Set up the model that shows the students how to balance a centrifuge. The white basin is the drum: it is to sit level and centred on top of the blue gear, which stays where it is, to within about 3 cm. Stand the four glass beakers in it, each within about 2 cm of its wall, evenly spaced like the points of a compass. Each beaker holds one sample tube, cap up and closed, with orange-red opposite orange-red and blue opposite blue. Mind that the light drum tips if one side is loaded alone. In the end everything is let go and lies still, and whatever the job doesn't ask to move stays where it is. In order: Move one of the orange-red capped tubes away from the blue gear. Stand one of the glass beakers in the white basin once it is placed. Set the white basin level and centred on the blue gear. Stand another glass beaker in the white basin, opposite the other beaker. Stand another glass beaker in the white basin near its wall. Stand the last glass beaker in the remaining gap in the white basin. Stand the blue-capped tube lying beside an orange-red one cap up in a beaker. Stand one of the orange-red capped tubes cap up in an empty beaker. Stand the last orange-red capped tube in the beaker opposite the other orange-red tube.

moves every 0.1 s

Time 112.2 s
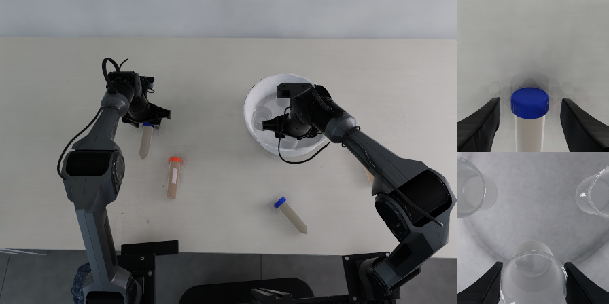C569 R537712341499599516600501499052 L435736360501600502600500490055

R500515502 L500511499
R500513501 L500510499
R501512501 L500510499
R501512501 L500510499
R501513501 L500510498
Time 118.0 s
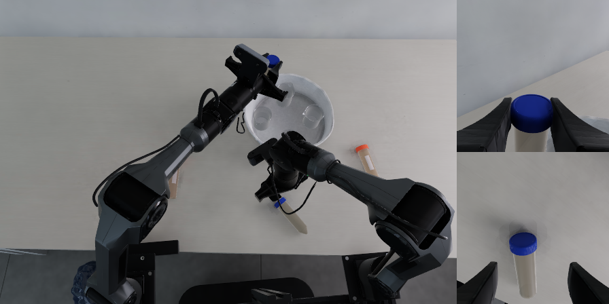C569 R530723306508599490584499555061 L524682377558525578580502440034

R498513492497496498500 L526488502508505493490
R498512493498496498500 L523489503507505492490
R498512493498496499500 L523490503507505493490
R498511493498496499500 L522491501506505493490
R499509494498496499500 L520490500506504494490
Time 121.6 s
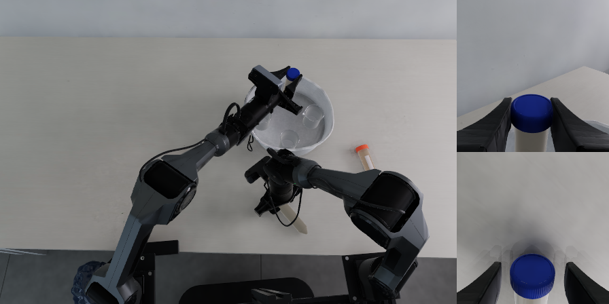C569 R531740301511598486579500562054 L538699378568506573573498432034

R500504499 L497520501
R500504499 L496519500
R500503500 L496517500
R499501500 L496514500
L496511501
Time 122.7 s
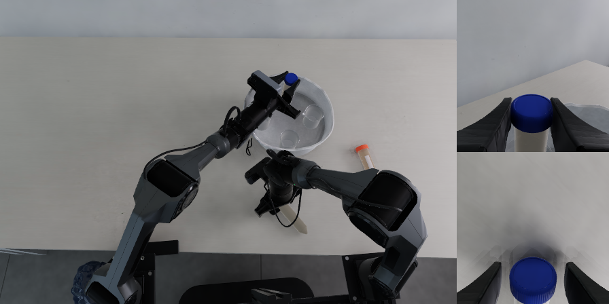C569 R531742301511598486579500561054 L538704378568508573573498432034

hold
L499499501
hold
hold
R500500500500500500468 L499499501500500500520
R500500500500500500468 L500499501500500500520
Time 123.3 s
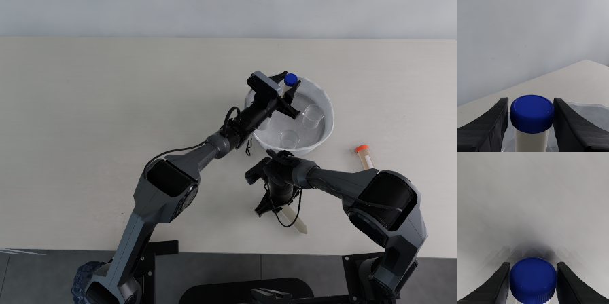C569 R531742301511598486579500561037 L538704378568508573574498432046

R500500500500500500483 L500499500500500500513
R500500500500500500489
R500500500500500500489
R500500500500500500489
hold
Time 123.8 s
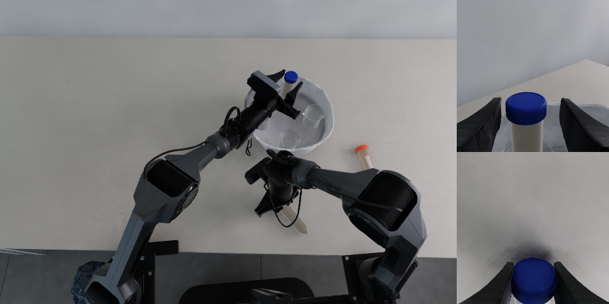C569 R531742301511598486579500561035 L538704378568508573574498432053

R499485501501501500490 L491484490
R499469502502501501490 L483468480
R499457505506501505490 L473467476497499502500
R499452506508501508490 L466472478494497505500
R501462506508500507490 L470485484492496506500
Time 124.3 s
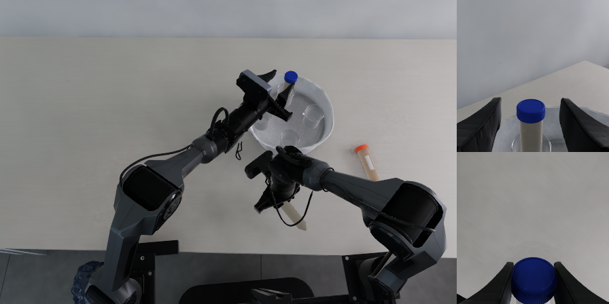C569 R529730302504600493579502561034 L529694371566512574575498434053

R504464505509500508490 L468501486487494509500
R506462506511500510490 L465510487484493511500
R506457508513500512490 L460514486481491512500
R505455510515500514490 L458514486480490511500
R504455512516500514490 L457514486480490511500
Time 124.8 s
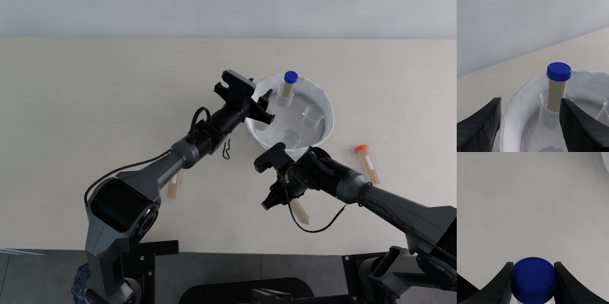C569 R529714304488599508579504561034 L514696366554538575582497443053

R503455512516500514490 L458515485480490511500
R503456514517501514490 L459517483479491511500
R504457515517501514490 L460518482479491511500
R504458517517502514490 L462521479479491510500
R504458518517502514490 L463523477478492510500
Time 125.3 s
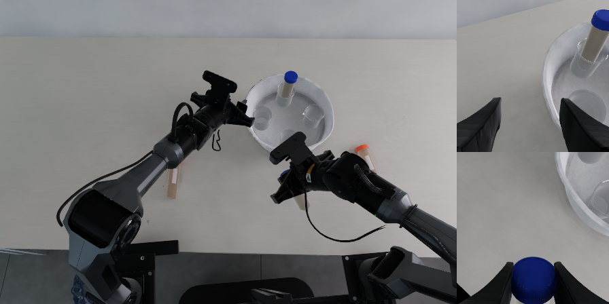C569 R529696309470591530579506561035 L498702360537564567589497454053

R505459520518503513490 L465524476478492509500
R505460522518504513490 L465523475478492509500
R505461525518505513490 L466520475478492509500
R505462527518505513490 L466518475478492508500
R506464530519505512490 L466516475479492507500
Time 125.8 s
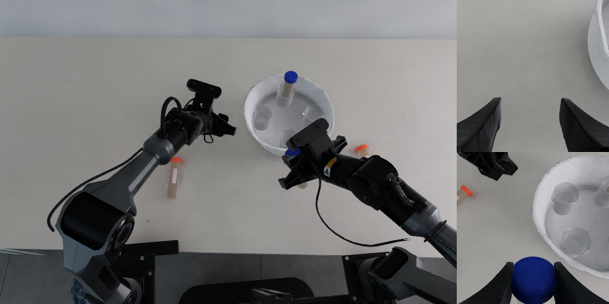C569 R531682318458575551581506558035 L483711351519586547594498466053

R506466532519506511490 L466516475479492507500
R506471532519506511490 L467516475478492506500
R506475532520506512490 L468517475478491506500
R507482531521506511490 L469521475477491505500
R506486530521505511490 L470525475476491505500
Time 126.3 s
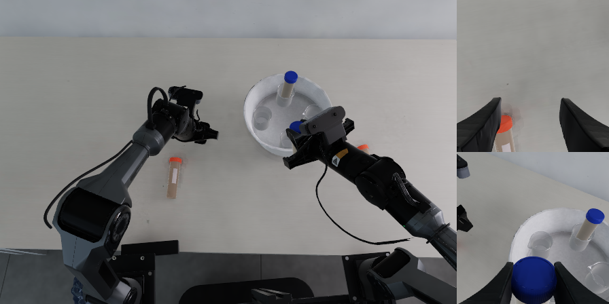C569 R533675330454554571585505552035 L469717343507597523598498479053

R505494527520504511490 L473525476477492504500
R504500524518503509490 L477522479480493503500
R504504520515503507490 L482518482483495503500
R503501513510502505490 L489512488489497502500
R502501510508501504490 L492510490491497501500
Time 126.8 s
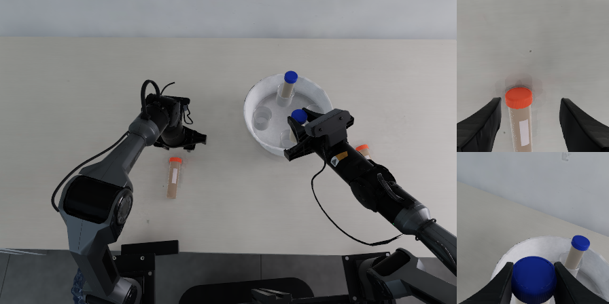C569 R534677337453534581587503550035 L461724337501600502599499488053

R502504509507501504490 L493510491491497501500
R502506509507501504490 L492510490491497501500
R502505507507501503490 L493510490491498501500
R502503507507501503490 L494509491492498501500
R502503507506501503490 L494508492493498501500
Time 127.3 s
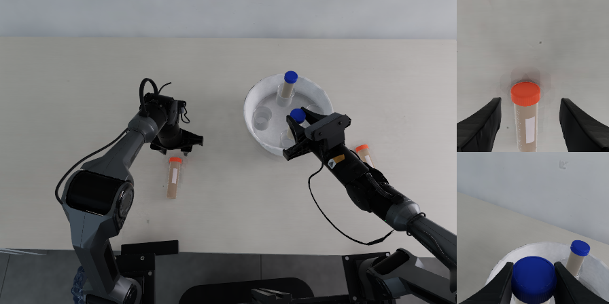C569 R534680340452527583587503549035 L458727335500600494600500491053

R503503507506501503490 L494508492493498501500
R503503506506501502490 L495507492493498500500
R503500505504501502490 L497505494494499500500
R502498503503501501490 L498503495496500500500
R502497502 L499502495497500500500
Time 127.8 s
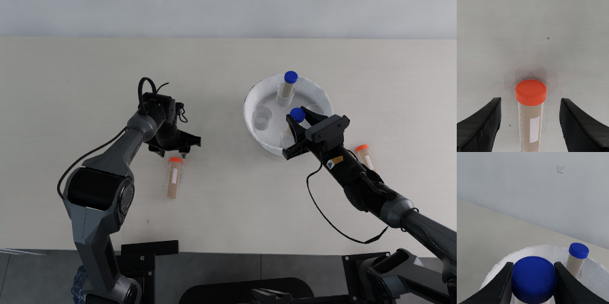C569 R534682341452522585587502549035 L457729334499600490600500493053

R502497502 L499501495497500500500
R502498502 L499501495497500500500
R502498501 L500501495497500500500
R502498501 L500501496
R501499501 L500501498
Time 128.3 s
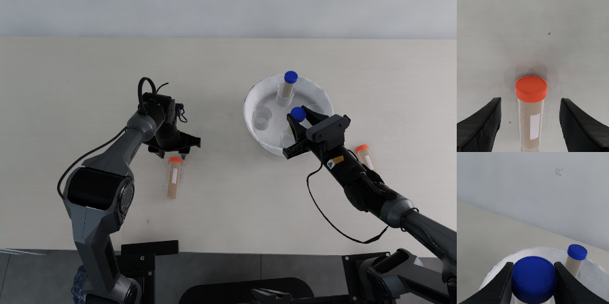C569 R535681341452521585587502548035 L456729333499599488600500493053

hold
hold
hold
hold
R500515500 L500508499
R500530501 L500515498499500501500
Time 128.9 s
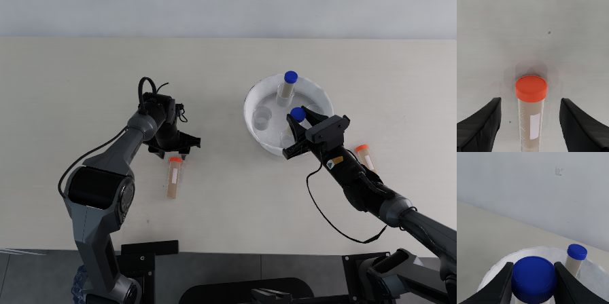C569 R535684342452521585587502549035 L456730333499599487600500493053

R500537501 L500520498
R500527500 L500517498499500501500
R500520500 L499515498
R500517500 L499513498
R500518500 L499513497
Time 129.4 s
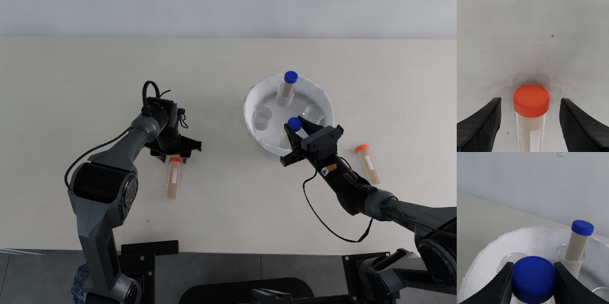C569 R535696342452522585587502548035 L456736332499599486600500493053

R500516500 L499512497
R500512500 L499510498
R500509500 L500509499
R500508500 L500508499
R500509500 L499508498
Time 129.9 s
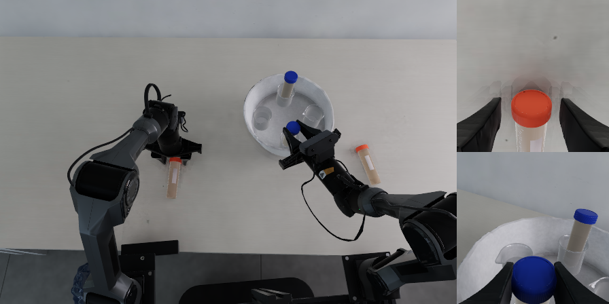C569 R535701342452521585587502549035 L456738332499599485600500493053

R500509499 L499507498
R500508499 L499507498
R500505499 L499506498
R500502499 L499505498
R499501499 L499504498
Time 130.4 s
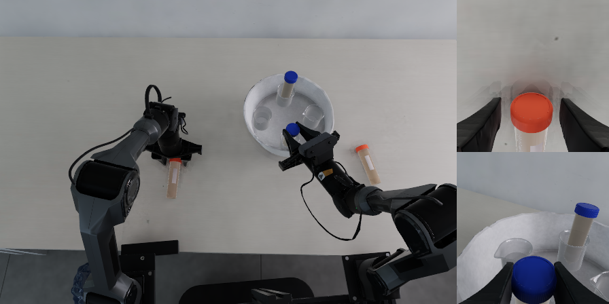C569 R535703342452521585587502548035 L456740332499599486600500494053

L500503498
L500503498
L499502499
hold
hold
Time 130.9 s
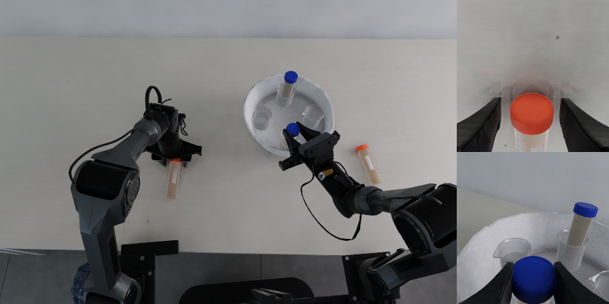C569 R535703342453521586588502548035 L456740331499599486600500494053

hold
R500500500500499500520 L500500500500500500470
R500500500500499500520 L500500500500500500470
R500500500500500500512 L500500500500500500483
L500500500500500500489
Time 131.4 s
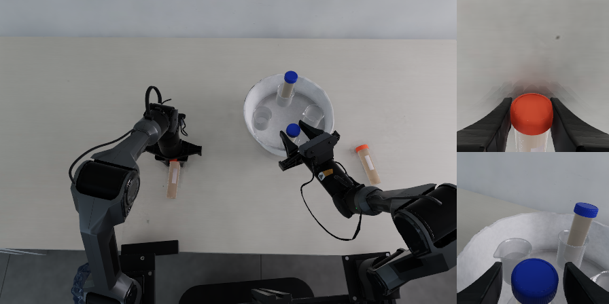C569 R535703342453521586588502548053 L456740331499599486600500494034

L500500500500500500489
L500500500500500500489
R506487491499500500500 L502482502501501500490
R512473482498501499500 L504464504503502501490
R521475477493502495500 L512455509511506502490
R527486477488503490500 L519453512517509503490
R530500480485504487500 L524459513521511503490
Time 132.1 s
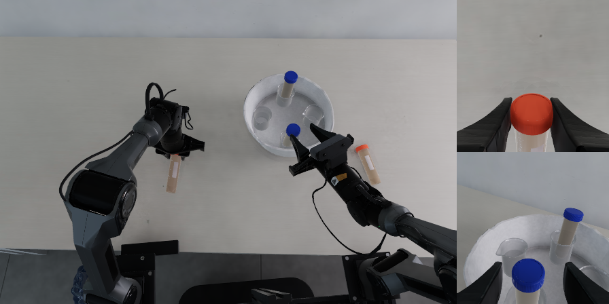C569 R541695334455529585589501546053 L459728334496600497599504487034

R530508483484504486500 L525465513522511503490
R528509489484505486500 L524467513523511501490
R528507494485505487500 L524467514524511500490
R528507497486506488500 L525466514524510498490
R529507499486506488500 L526465514524510497490
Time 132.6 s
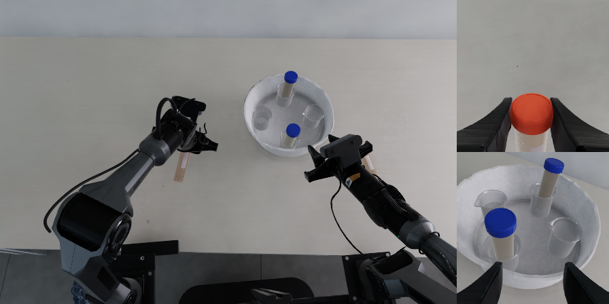C569 R552700330468555577591494541053 L469717338497596528596510474034

R529508501485507489500 L526463514524510496490
R529508502485507489500 L526462514524511495490
R528508502484506491500 L527461514523511494490
R527510502483506491500 L527460513523511493490
R526513503482506492500 L528459513523511492490
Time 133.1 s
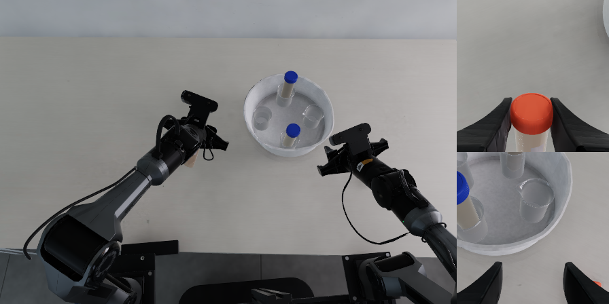C569 R564704330484574565593490534053 L478704343510583555593513464034

R527513503482507492500 L529458513523511491490
R527514504482507492500 L530457513522512490490
R527514504482506492500 L531456512522512489490
R527515505482506492500 L532456512521513488490
R526515505481505493500 L533456511521514488490
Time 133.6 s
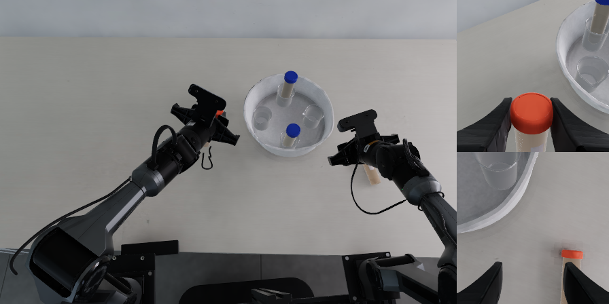C569 R574711332496589546595489528053 L489691348530563572588512453034

R524516506481505494500 L533458511520515487490
R523516507480504494500 L533459511519515487490
R522517507480503495500 L532462511517516487490
R522517508480503495500 L532467513516517487490
R521518508479502496500 L533474515514518487490
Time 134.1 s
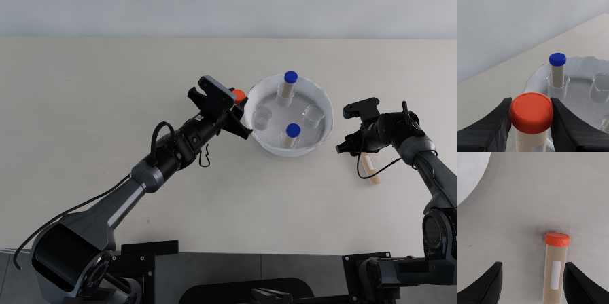C569 R583719336504598520596491525053 L503679352556539573577509437034

R519518509479502496500 L534478515512520487490
R517518509480501497500 L533486514509520488490
R515517507481501497500 L529492512506519489490
R512512505485500498500 L522495509504515491490
R510509502488500498500 L517498507503512493490
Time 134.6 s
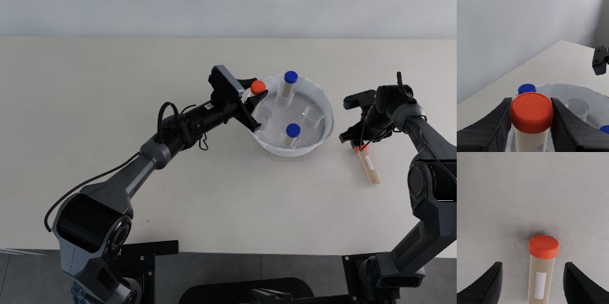C569 R588727341506600497596495526053 L514679357577525559560504420034

R508506502490500499500 L513498506502510494490
R507504501492500499500 L511498505502508495490
R506502501493500499500 L508497504502506495490
R506502500493500499500 L507496504502505496490
R506501500494500499500 L507496505502505496490
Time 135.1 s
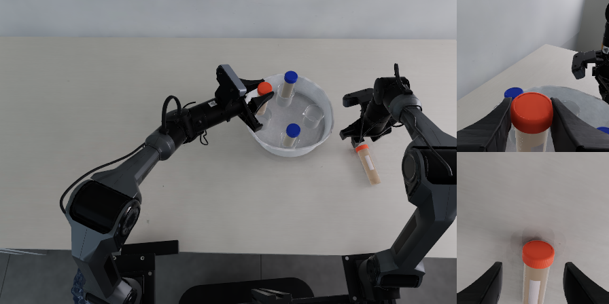C569 R589730343506599488596497526053 L518683358583521551552501415034

R506501500494500500500 L507496505502505496490
R506501500494500500500 L506496505502505496490
R505500499495500499500 L504494504502504497490
R503498497496501499500 L502492503502502498490
R502497497 L501490502
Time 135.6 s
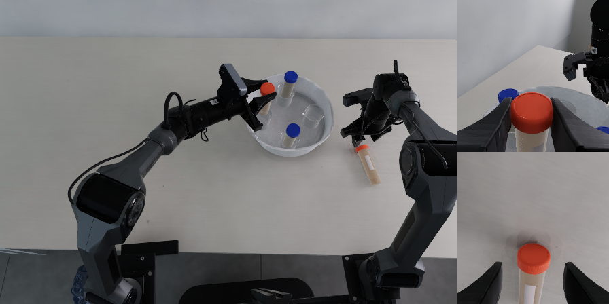C569 R591732343506598484596498527053 L520685359586520547548500412034

R502496497 L501490502
R502496497 L500490502
R502496497 L500490503
R502497497 L500491502
R501498498 L500493501
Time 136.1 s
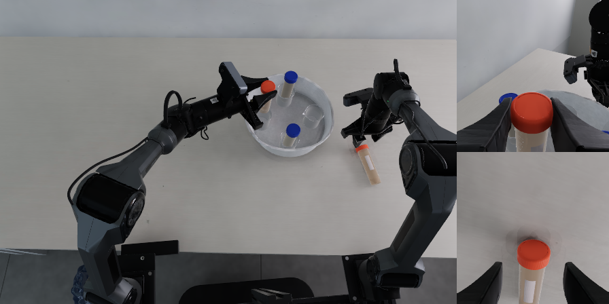C569 R591731343507598482596498527053 L520683359586518547547501412034

L500496500
L500497500
L500498500
L500498500
L500498500
L500498500
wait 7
R501507499499500501500 L501515500
R502514497498501501500 L501530500499500501490
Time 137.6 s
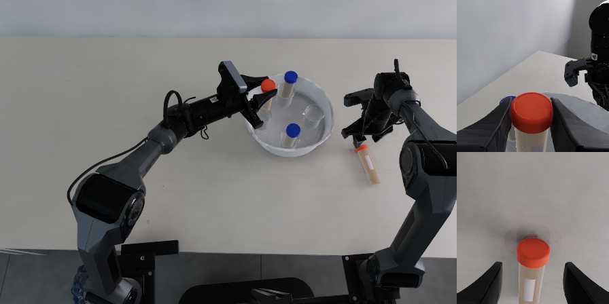C569 R591731342507598481596498526053 L520682359587516547548501412034

R502519496497502500500 L502541500498501503490
R501519496498502500500 L501541499497501503490
R500519496 L500538498497500503490
R500517497 L500533498
R500516497 L500531498
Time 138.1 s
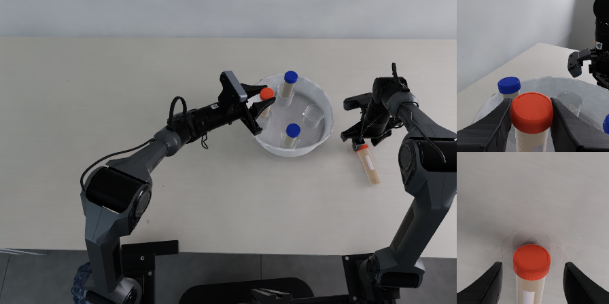C569 R592736341506598480597499525053 L520693360586518547548501412034

R500515497 L500529498
R500514497 L500527498
R500513497 L500523498
R500512497 L500522498
R500511497 L499521497
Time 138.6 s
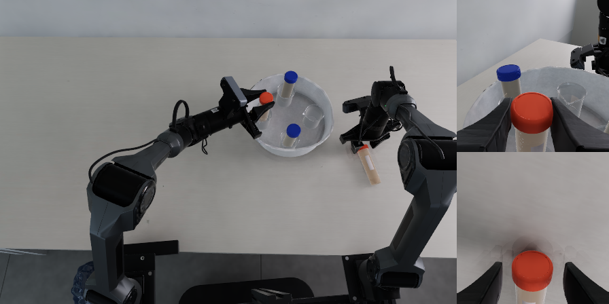C569 R592739341506598480597499524053 L520698360586518548548501412034

R500511497 L499522497
R500511497 L500521497
R500510497 L500518497
R500508497 L500515497
R500507498 L499514496
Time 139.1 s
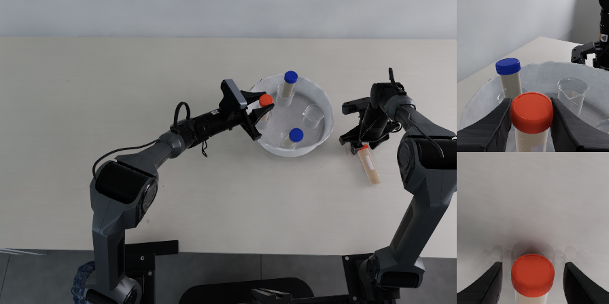C569 R592740341506598480597499524053 L520701360586518548548502412034

R500507498 L499513496
R500506498 L500513496
R500505498 L500513497
R500503498 L500511498
L500507498
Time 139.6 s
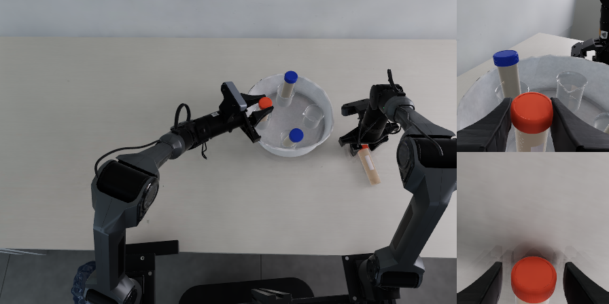C569 R592741340506598479597499524053 L520704359586520547548501412034

L500503499
hold
hold
hold
R500500500499500501470 L500499500500500500520
R500500500499500501470 L500500500500500500521
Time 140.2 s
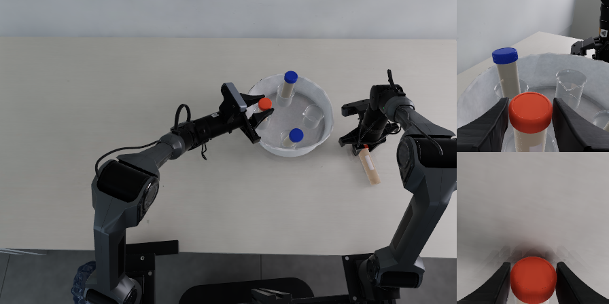C569 R592742340506598479597499524037 L520704359586520547548500412046

R500500500500500500484 L500500500500500500513
R499499501500500500489
R499499501500500500489
R499499501500500500489
hold
R499484502 L498497499
R498470503502500500490 L497494498
R498467502 L497494497
